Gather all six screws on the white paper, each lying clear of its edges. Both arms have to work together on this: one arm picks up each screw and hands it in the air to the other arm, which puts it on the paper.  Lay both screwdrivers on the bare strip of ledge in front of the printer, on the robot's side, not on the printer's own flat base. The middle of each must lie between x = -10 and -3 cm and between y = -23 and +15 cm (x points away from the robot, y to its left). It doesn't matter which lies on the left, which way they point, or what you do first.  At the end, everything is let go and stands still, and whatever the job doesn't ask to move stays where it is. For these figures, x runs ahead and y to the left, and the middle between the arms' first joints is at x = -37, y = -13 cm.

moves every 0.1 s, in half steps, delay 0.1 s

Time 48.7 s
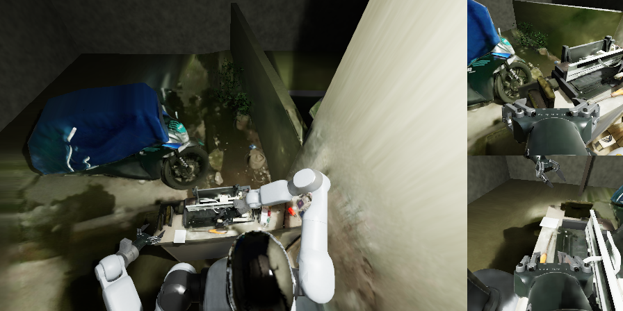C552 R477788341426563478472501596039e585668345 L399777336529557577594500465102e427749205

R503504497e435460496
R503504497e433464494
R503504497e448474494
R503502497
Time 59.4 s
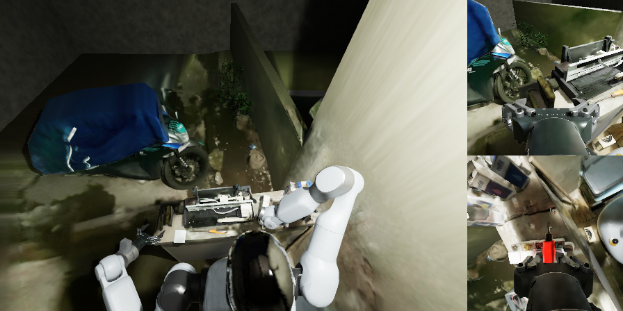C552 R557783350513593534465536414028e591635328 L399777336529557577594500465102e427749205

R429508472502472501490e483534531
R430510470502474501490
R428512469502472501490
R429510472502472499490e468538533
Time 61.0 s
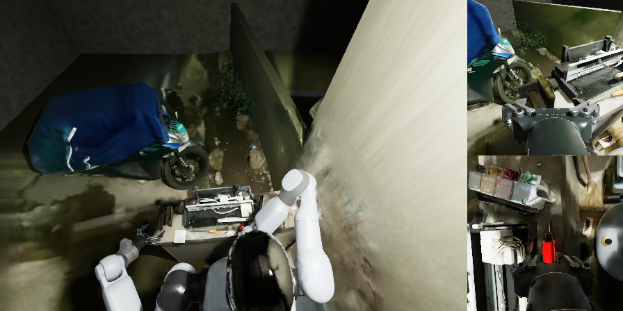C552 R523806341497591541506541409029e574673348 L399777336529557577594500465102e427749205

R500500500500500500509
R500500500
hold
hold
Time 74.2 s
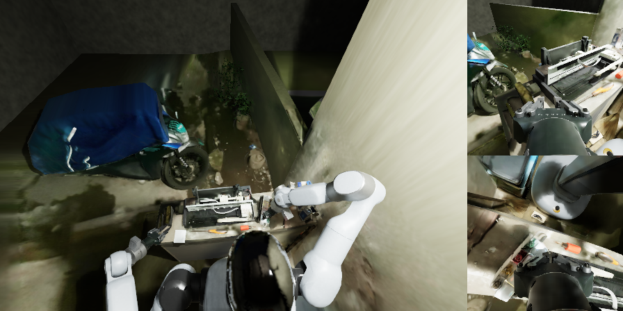C552 R550785347477597498411478459005e606636321 L416778336544555571586499448019e418737199

R476502497491536502500 L576504503501522498500
R472504496490536499500 L576502505502522499500
R468504495490536499500 L576502505503522497500
R466504497489536501500 L576502503503522497500
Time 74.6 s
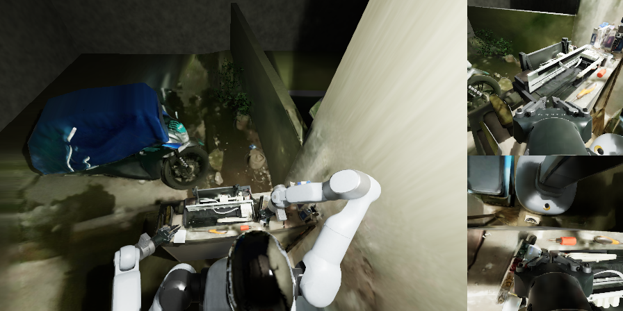C552 R546786347476597497404476484005e604636323 L429779336554553565578498437014e415737201

R466506495487536501500 L574502502502524499500
R468506497488536499500 L574502502502524499500
R466506497488536499500 L574502502502522499500
R466504495487536501500 L576504503502522499500
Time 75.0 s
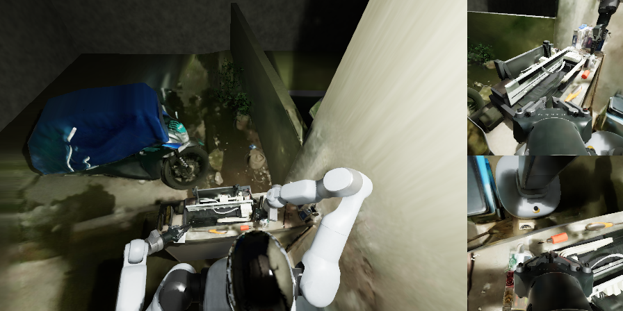C552 R538787346474597495404476516005e600638326 L446780337566551555565498424014e410738207

R466506495487536501500 L576502503502524499500
R466506497490536499500 L574502502502524499500
R466506497490536499500 L574502502502522499500
R467504493487536501500e504524514 L574504502503522497500
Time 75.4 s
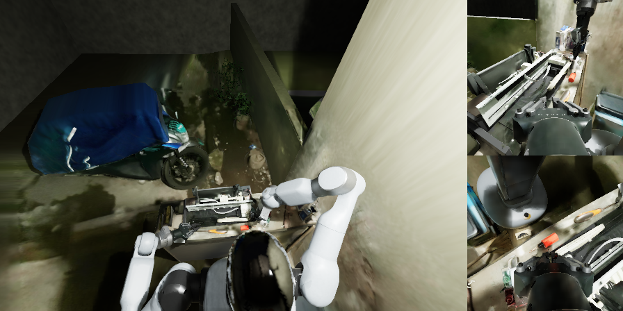C552 R531788345473596494413478544005e597640330 L461780337575549545552498415014e405740214

R466504495487538501500e508528515 L574502502503522497500
R464504496487538501500 L572504504502522499500
R464506494487536501500 L572506504502522499500
R466506495487536501500 L572506504501522498500
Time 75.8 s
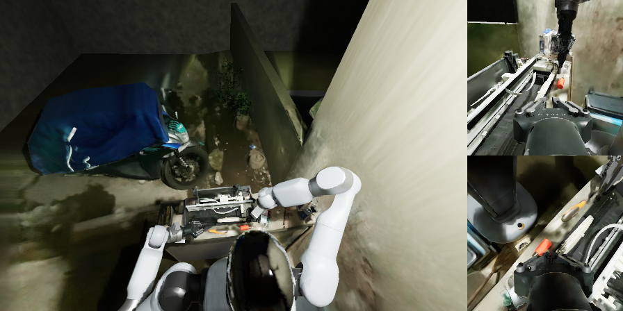C552 R524789344471595493429483568005e598645332 L477781337582547533538499408014e402743224

R464506494487536501500 L570506503501522498500
R464504496487536501500 L569506505502522499500
R466504495489536501500 L565514506502516501500
R470504496492532500500e509532513 L556518507500510500500
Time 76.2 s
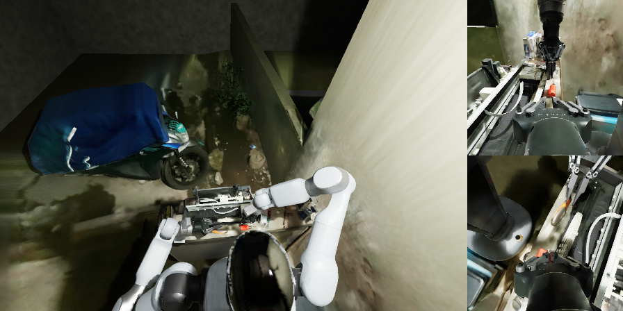C552 R517790343469595492450490586005e597649335 L491782338587546521524500403014e400748235

R479504494492522500500e510528509 L542514507
R479502494493518502500 L531514509
R483502501496518501500 L527514508
R486502498496514501500 L525514507
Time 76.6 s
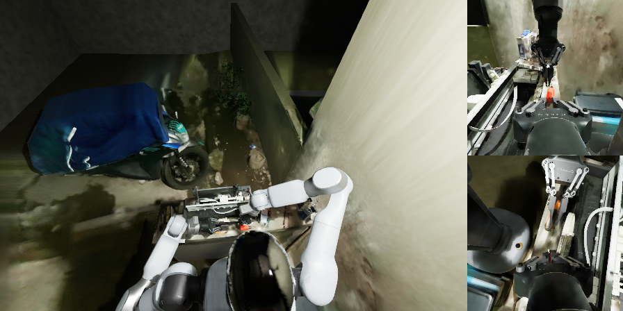C552 R512790342467594493466495594005e598654337 L500785339587545518520500402014e403752241

R488502499496512499500 L519512507
R492500500496510499500 L515510506
R492500500498506501500 L511508505
R494500500498506499500 L511506505
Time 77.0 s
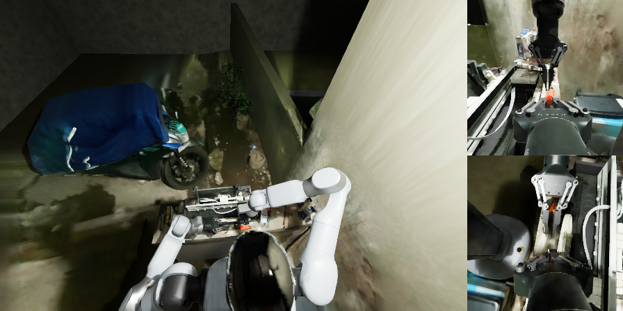C552 R510791341467594493473498596005e598656338 L503787340587545518520500402014e405754242

R496502499498508499500 L509506507
R494500500498506499500 L509506507
R494502498498506499500e489494501 L509506507
R494500500e487490501 L507504504
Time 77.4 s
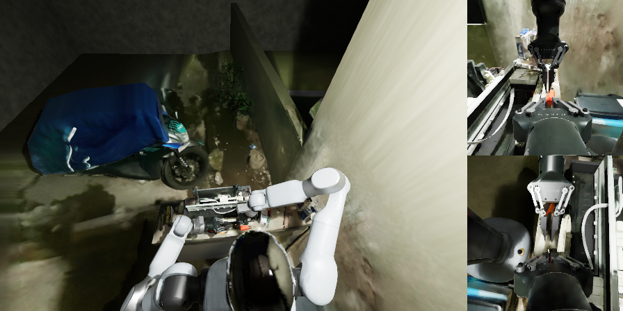C552 R509791341467594493477499597005e598657338 L505788340587545518520500402014e406755243

L503502503
L501502504
hold
hold
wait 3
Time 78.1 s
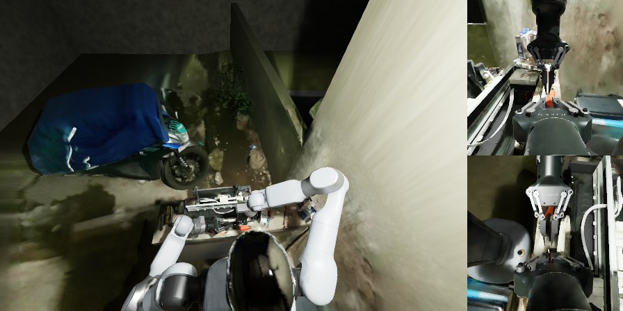C552 R509791341467594493479500598005e597656338 L506788340587545518520500402014e406756244

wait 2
L504502501
L508504502
L506504502
L506504502
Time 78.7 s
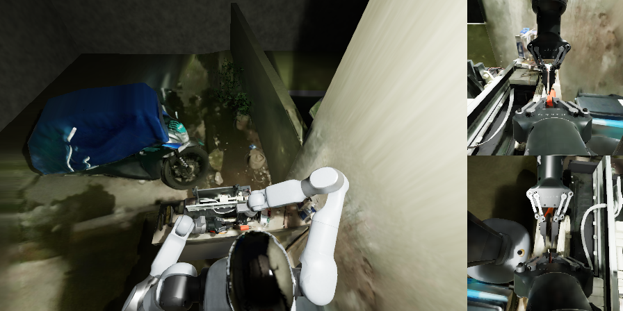C552 R509791342467594493479500598005e597656338 L507789341587545518521500402014e407756244

L507504504
L508502502
L502502501500500500495
L500500500500500500495
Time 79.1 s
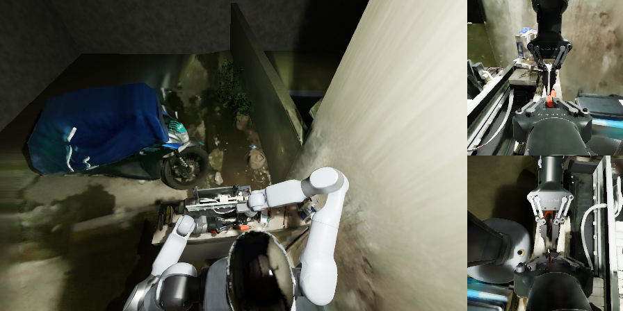C552 R509791341467594493479500598005e597656338 L508790341587545518521500402013e408757245

L502500501500500500495
L504498501
L504498501500500500495
L502498501500500500495
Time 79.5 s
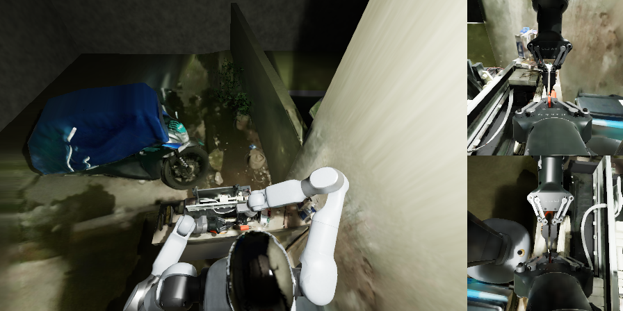C552 R509791341467594493479500598005e597656338 L508790341587545518521500402006e408757245

hold
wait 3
L500498500502500501507
hold
hold
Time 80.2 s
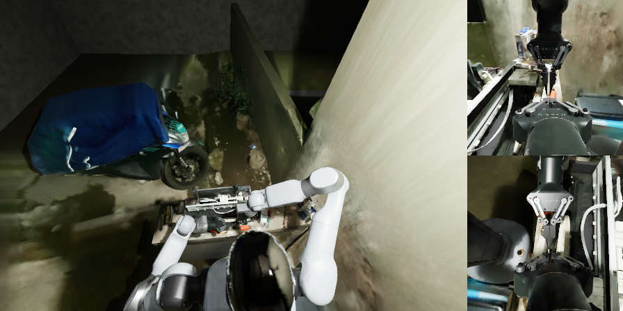C552 R509791342467594493479499598005e597656338 L509790342587546518521500402002e408757245

hold
hold
R501500498499502502514
R501500498499502502509
R500500500500500500505
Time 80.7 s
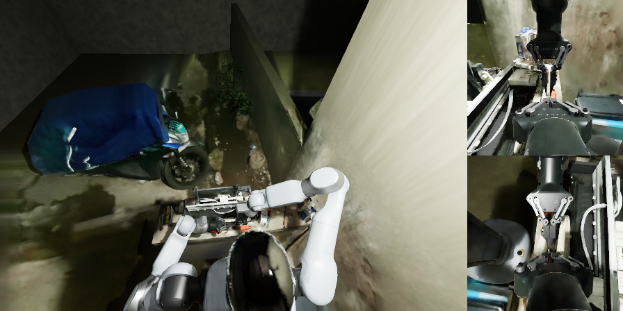C552 R509791342467594493479500598007e597656338 L509790341587546518521500402002e408757245

hold
hold
R501500504
R511500505501502498500 L492498498
R521498506499504498500 L483492495
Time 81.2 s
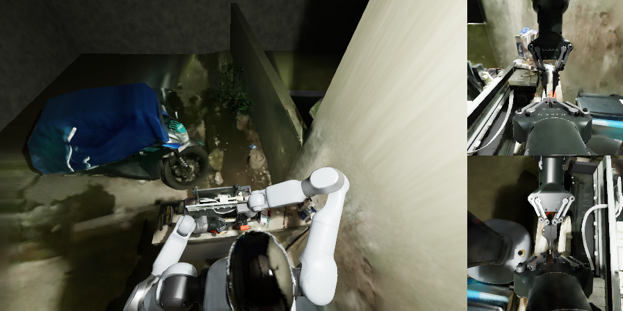C552 R509791341467594493479500598013e597655338 L509789342587545519521500402002e407757244

R545494511499510496500 L463488492500498500500
R563492513500514494500 L447484489501496498500
R573490512498516491500e521460471 L436494490501490498500
R573488512498514491500e512454470 L432502491501486498500
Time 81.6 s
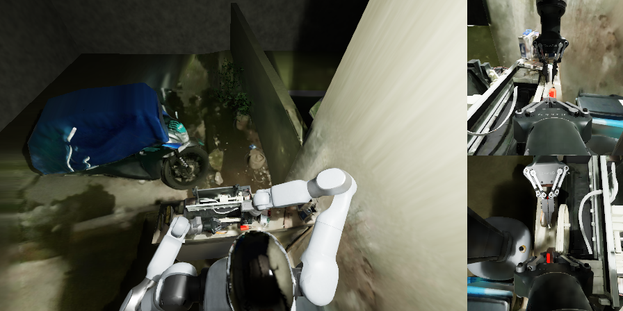C552 R518790343469595494486502599013e602653335 L500787340587545521523500403002e405753239

R575488515498514491500 L430508491501484498500
R573490512498516491500 L427508492501482498500
R575490513498516491500 L429510493501482496500
R574488510498514493500e513464468 L429510493501482496500
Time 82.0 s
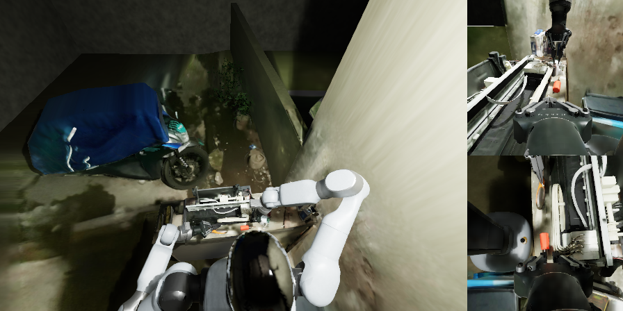C552 R533788345475597495496504600013e606646329 L486788339585543531534501406002e404748227

R575490515498514491500e504460470 L427514492501480498500
R576490517499516489500 L426514492501480498500
R570496524498518491500 L427514492501480496500
R567500533500518492500 L425514493501480496500
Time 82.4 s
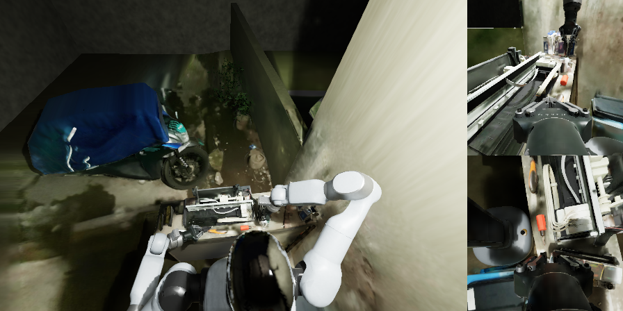C552 R545786347480598495505506600013e609640324 L474789337582540541544501410002e407744217

R567502542501518490500e488482492 L426514492501480496500
R565502543501520490500e478480498 L426514490501482498500
R568504546501518488500 L426514490499482498500
R566506546501518490500 L426512492499480496500
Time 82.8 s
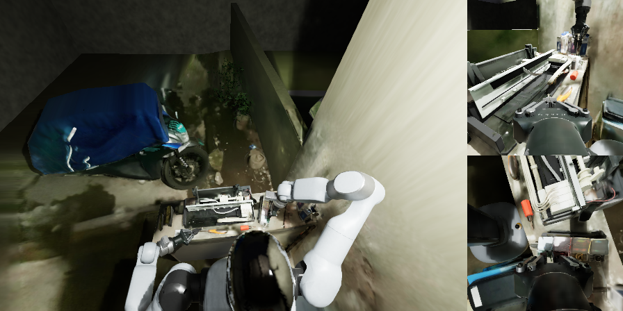C552 R560786354486599497520506598013e608638322 L458791336576538554557502418002e411741208

R566506546501520490500 L426514490501480496500
R567506544501520490500e479494507 L426516490501482496500
R562516538501518490500e471498515 L428518490501482498500
R558524537501516490500 L430520491499482498500
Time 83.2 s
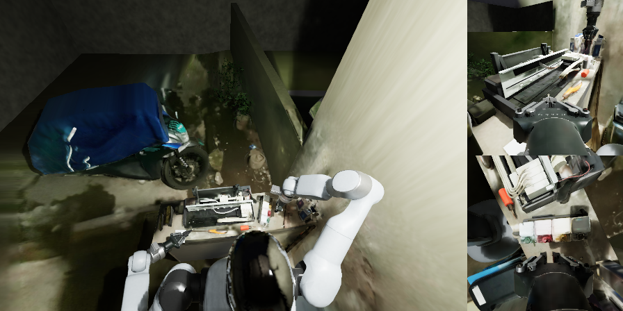C552 R571788361491600498532505595013e607637322 L445792334570535562566501425002e415740204

R550544531502514492500 L440532491499488498500
R542556526502512494500 L448544494501492498500
R538562519500512494500e481540538 L457554498e504524522
R535558522502510494500e475538537 L466556497
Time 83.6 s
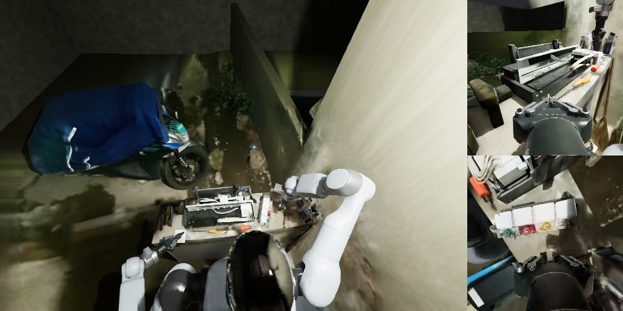C552 R581796368497600500542502591013e605643328 L432799333565534569573501431002e417741204

R525536515501504496500 L480538498
R516524509501504498500 L487528496
R512520510 L490522499
R509514505 L494518498498502499514
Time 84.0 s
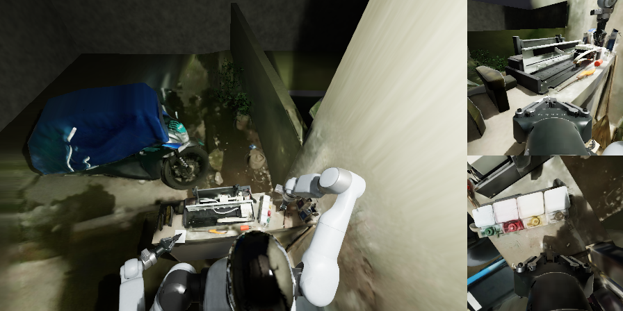C552 R585803370499600500546500589013e602648332 L428805333564533569573501432002e417744207

R505506504e490502506 L499508498498502499513
R503502503e491500504 L502504499498500499510
R503500503 L502502501
hold
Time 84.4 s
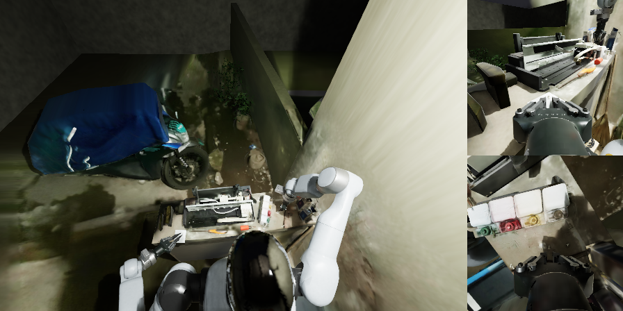C552 R586805371499600500546500589013e601649333 L427807333564534569573500432014e416745208

hold
hold
L499494496
L498486493
L494478492
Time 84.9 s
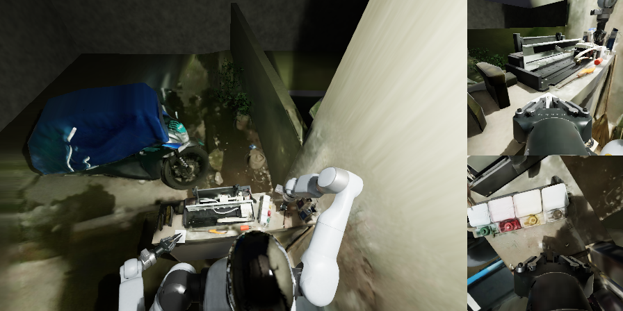C552 R586805371499600500546500589013e601649333 L427806333564534569573499432014e416744207

L494476492
L493478494
L495482495
L495484495
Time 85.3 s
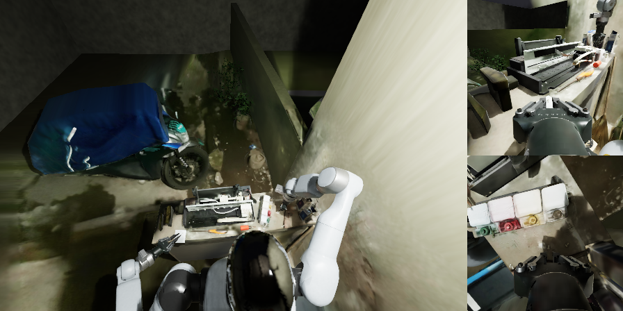C552 R586805371499600500546500589013e601649333 L426802331564534569573499432014e416742205

L497488497e489486495
L497490497e487484496
L499492498
L499490496
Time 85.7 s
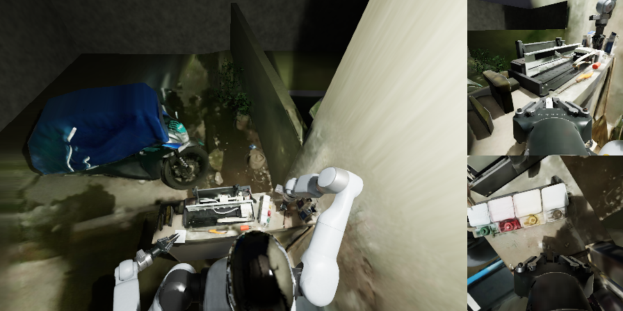C552 R586805371499600500546500589013e601649333 L425800331564534569573499432014e414740204

L497488497
L496494499
L500498500
hold
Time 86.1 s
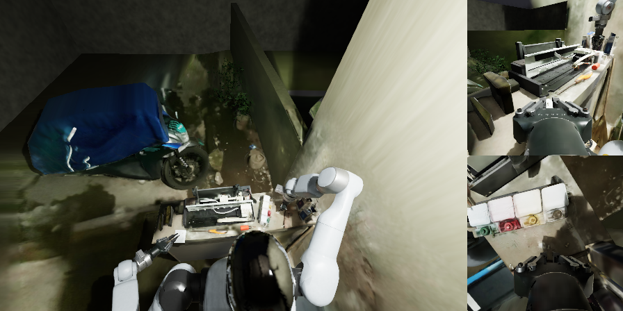C552 R586805371499600500546500589013e601649333 L424798330564534569573499432014e414739204

hold
R498510499501506498500
R494516498501512498500
R491514495498508501500
R492512498
R496512501
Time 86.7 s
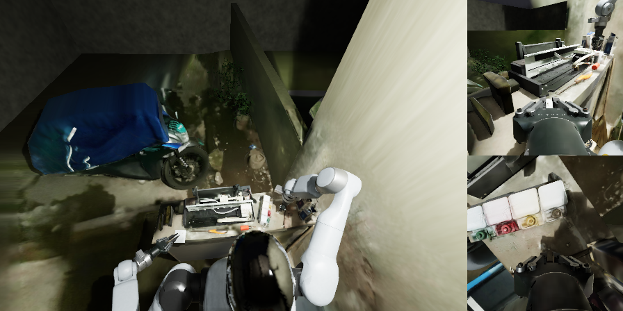C552 R586807371500600500551500586013e601650334 L425798330564534569573499432014e414739204

R494512498e488506507
R496510501e488504507
R500510500
R501508498
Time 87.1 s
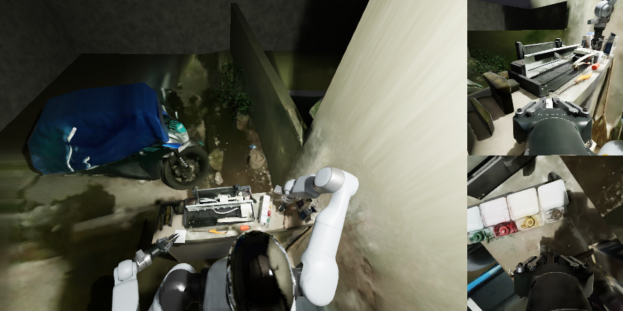C552 R586809371500600500551500586013e600652335 L425798330564534569573499432014e414739204

R496506499
R496506499500500500495
R496508499500500500495
R496504499500500500495
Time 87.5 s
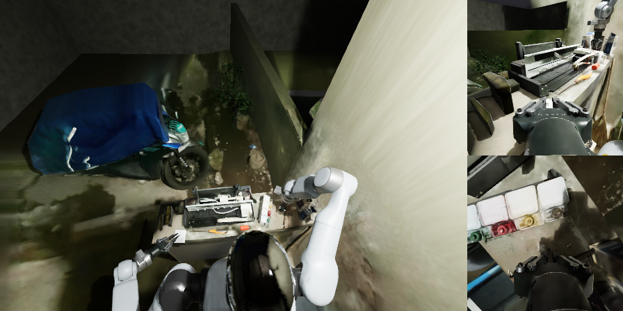C552 R586810371500600500551500586010e600652336 L425798330564534569573499432014e414739204

R498504501500500500495
R498504499500500500495
R496502499
R496502499
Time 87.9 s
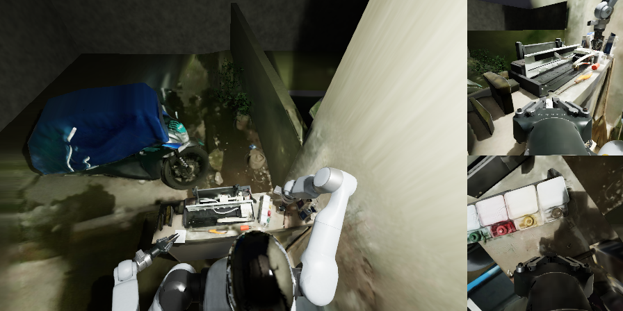C552 R586810371500600500551500586000e599653336 L425798330564534569573499432014e414739204

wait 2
R496502499500500500507
R496502499
R496502499
R496502499
R496502499
R496502499
R494494498499504502514
R494488500499510502513
R487490503499512502510
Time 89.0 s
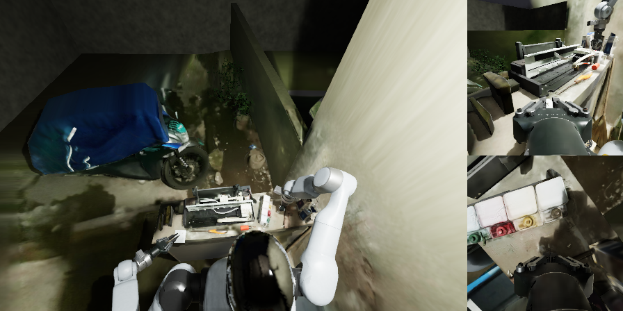C552 R586810371501600500552500585002e599653336 L425798330564534569573499432014e414739204

R486496506502508501500
R486498506502506501500
R486500504500506500500
R489500501e484498506
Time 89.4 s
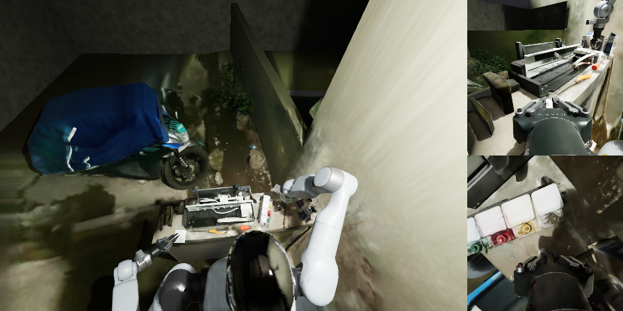C552 R584809372500600501558499581012e599652336 L425798330564534569573499432014e414739204

R495502503e484500506
R502504501
R502506501500500500495
R501508498499500502495
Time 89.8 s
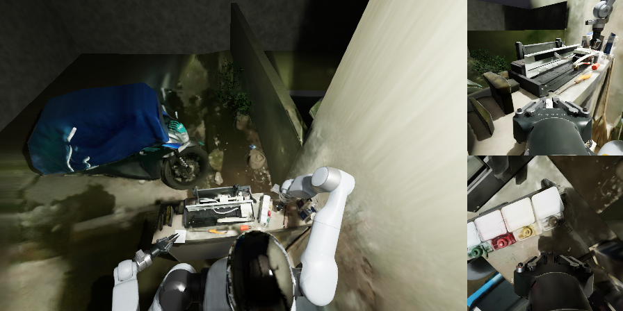C552 R583809372500600501559499581012e598652337 L425798330564534569573499432014e414739204

R500504500500500500495
R502502501500500500495
R504502501
R502502501
